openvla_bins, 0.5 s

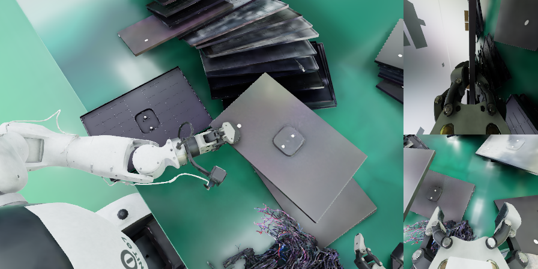R 438 281 675, 50 -47 73, 80 58 -18, 120. L 92 -5 770, 94 -31 15, -4 34 94, 3. Camera 908, 0 -29 -96

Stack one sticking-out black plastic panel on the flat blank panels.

128 128 128 128 128 128 255 173 158 150 121 128 157 0
